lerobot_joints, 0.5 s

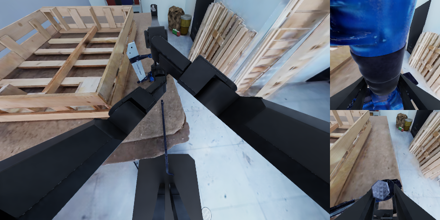R joints -59 -8 51 -61 -24 -42 51, 779 68 304, 88 9 -48, 11 -99 1, 31. L joints 46 6 -41 35 35 34 17, 816 68 147, 99 11 0, 11 -99 1, 53. Torso joints 14. Base. Camera 218 24 549, 50 0 -87, 0 -100 0
{"right_j1.pos": -59.1, "right_j2.pos": -8.5, "right_j3.pos": 50.8, "right_j4.pos": -61.3, "right_j5.pos": -23.8, "right_j6.pos": -42.2, "right_j7.pos": 51.4, "right_grip.pos": 31, "left_j1.pos": 45.6, "left_j2.pos": 5.7, "left_j3.pos": -41.3, "left_j4.pos": 35.4, "left_j5.pos": 35.1, "left_j6.pos": 33.7, "left_j7.pos": 16.5, "left_grip.pos": 53, "t1.pos": 14.2, "forward.pos": 0.0, "left.pos": 0.0, "turn_left.pos": 0.0}

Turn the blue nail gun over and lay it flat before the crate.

{"right_j1.pos": -59.3, "right_j2.pos": -7.3, "right_j3.pos": 51.1, "right_j4.pos": -63.7, "right_j5.pos": -23.4, "right_j6.pos": -43.4, "right_j7.pos": 54.7, "right_grip.pos": 50, "left_j1.pos": 46.2, "left_j2.pos": 6.4, "left_j3.pos": -41.1, "left_j4.pos": 35.1, "left_j5.pos": 35.3, "left_j6.pos": 34.0, "left_j7.pos": 16.5, "left_grip.pos": 13, "t1.pos": 14.2, "forward.pos": 0.0, "left.pos": 0.1, "turn_left.pos": 0.0}
